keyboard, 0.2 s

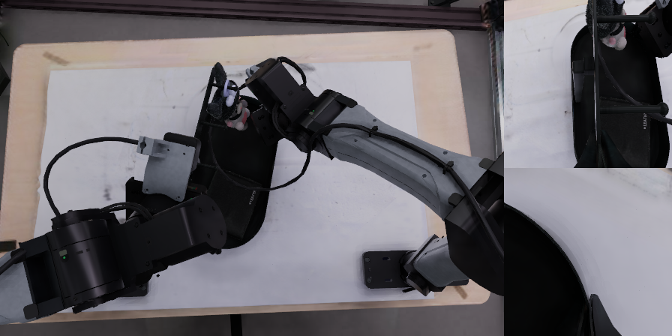R 37 733 247, -23 90 37, 87 1 50, 5. L -97 566 92, 17 79 59, 98 -4 -22, 2. Camera 799, 0 98 19, 100 0 0

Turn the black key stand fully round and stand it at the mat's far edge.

R> d4 e2 x5 L> a1 w5 e2 x2
